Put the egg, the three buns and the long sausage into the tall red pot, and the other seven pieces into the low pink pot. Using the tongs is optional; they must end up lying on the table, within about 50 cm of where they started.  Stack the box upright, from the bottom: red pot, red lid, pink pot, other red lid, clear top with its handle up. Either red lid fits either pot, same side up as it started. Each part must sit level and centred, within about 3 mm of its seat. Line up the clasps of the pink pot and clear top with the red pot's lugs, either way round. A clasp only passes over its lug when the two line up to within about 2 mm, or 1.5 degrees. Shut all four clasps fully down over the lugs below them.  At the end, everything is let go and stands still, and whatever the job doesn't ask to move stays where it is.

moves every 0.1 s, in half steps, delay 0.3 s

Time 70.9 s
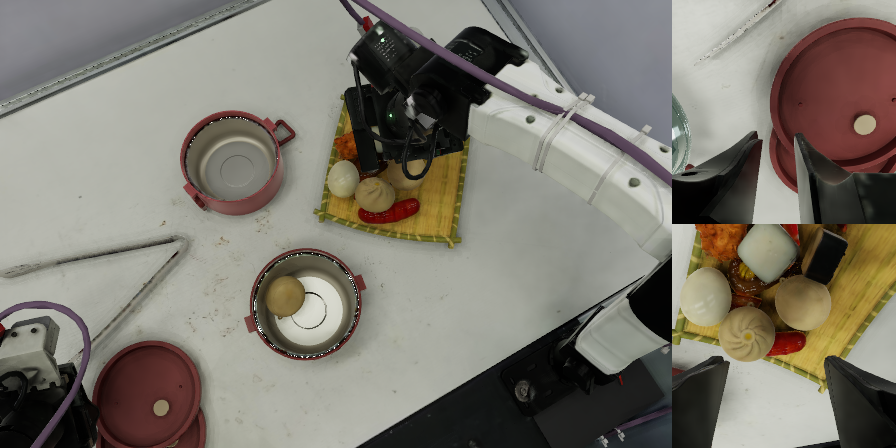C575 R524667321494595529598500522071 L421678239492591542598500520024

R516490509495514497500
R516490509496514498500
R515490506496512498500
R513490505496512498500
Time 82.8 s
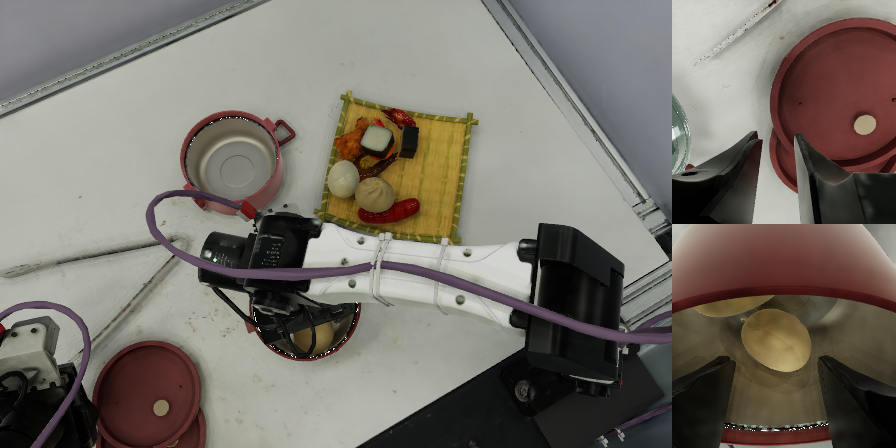C575 R493680265502600501594498534061 L421678239492591542598500520024

R532436579519498503500
R528454590516496504500
R529462598517492507500
R526462603516490509500
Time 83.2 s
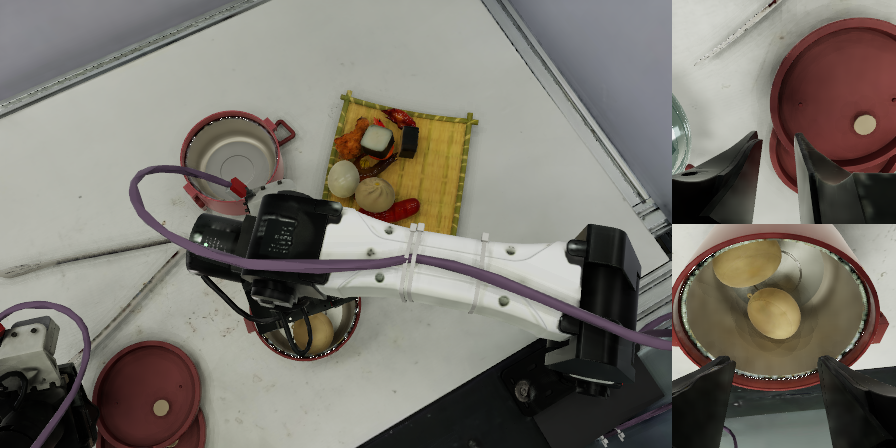C575 R493667270499600508594498535061 L421678239492591542598500520024

R522462601518490510500
R517462598518488512500
R514462599518488512512
R511462602520488513512
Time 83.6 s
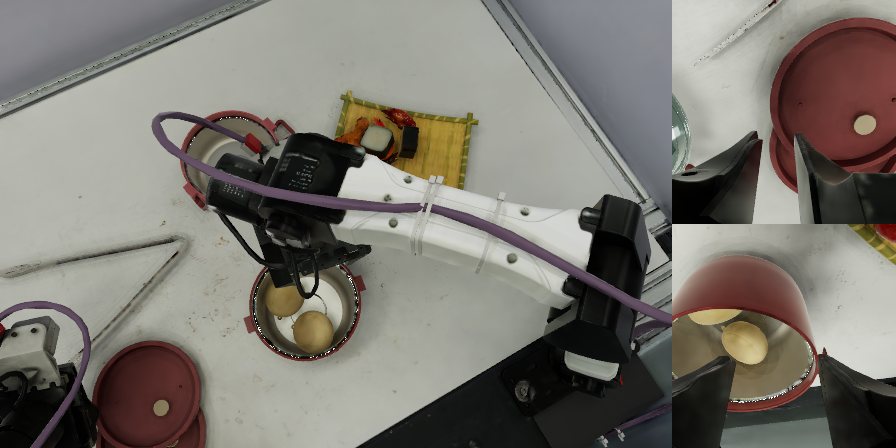C575 R498667284500599510593496536061 L421678239492591542598500520024

R510462603520488513509
R505470603520488513500
R502478597519488511500
R500486584518490510500
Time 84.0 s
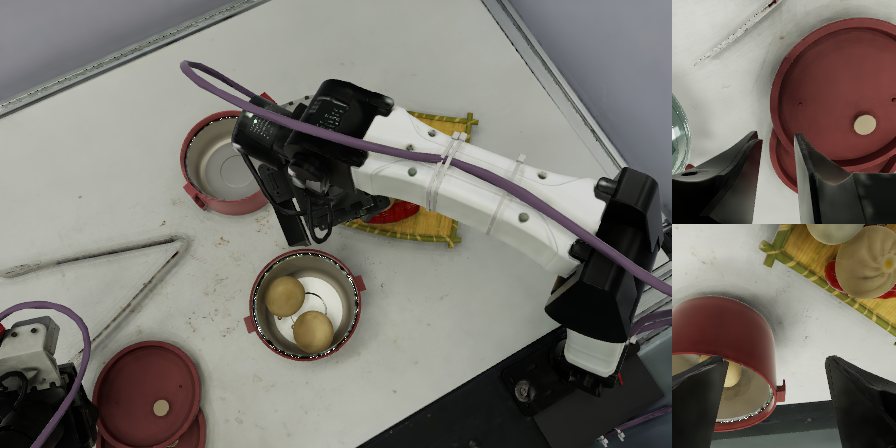C575 R502667298498599513592497539073 L421678239492591542598500520024

R496492571517490507500
R492492557515492506500
R491492550512494507500
R491490545512496507500
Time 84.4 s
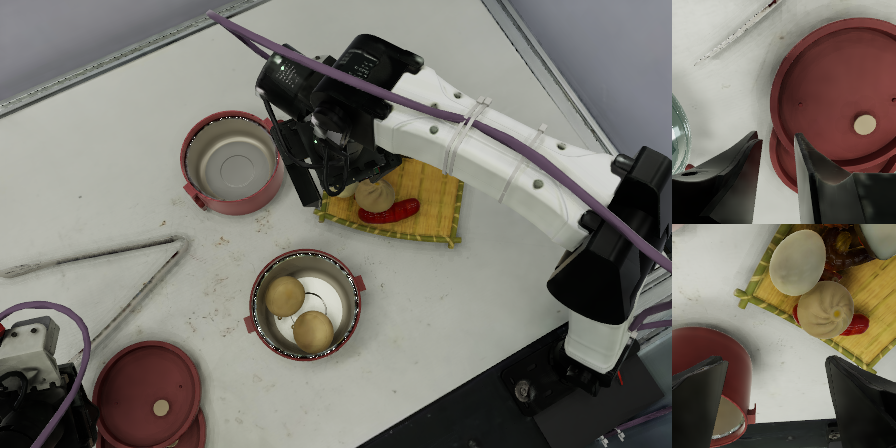C575 R505666310494598517591499542073 L421678239492591542598500520024

R490488543512498507500
R490488540512498507500
R488488534512498507500
R488490534511498506500
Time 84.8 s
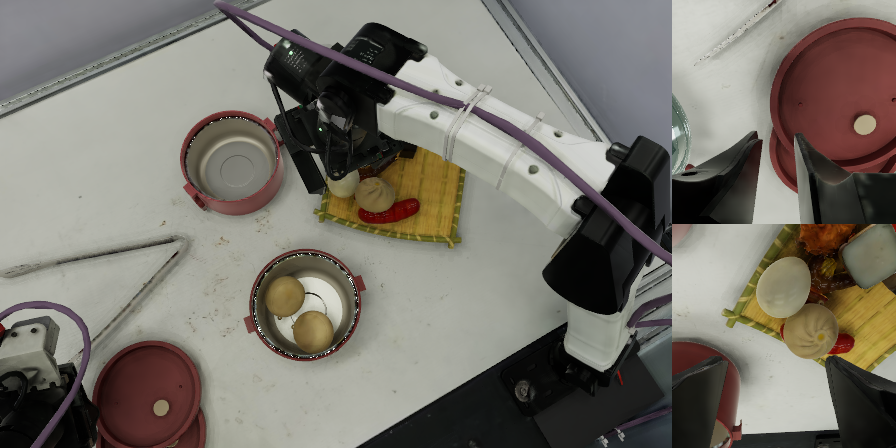C575 R506668315493598518589498545073 L421678239492591542598500520024

R490490535511500506500
R492490532511500506500
R490486527511500506500
R487482520511500506500
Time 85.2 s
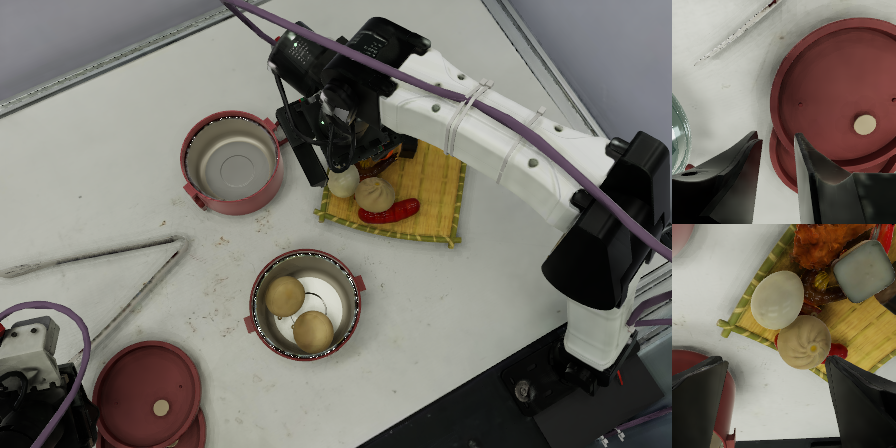C575 R506669318492598520589498546073 L421678239492591542598500520024

R489482517509500505500
R489482517509502505500
R489482517509502505500
R490482515509502505500
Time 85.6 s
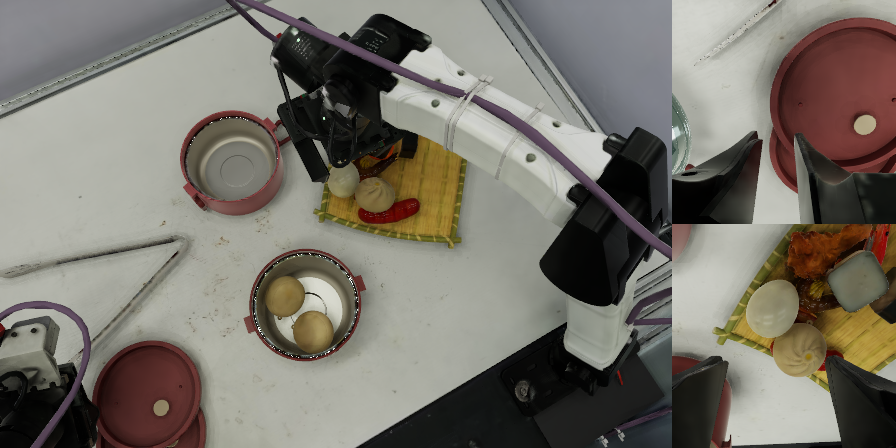C575 R506669320492598520589498546073 L421678239492591542598500520024

R491486513507502504500
R496492507
R498494504
hold
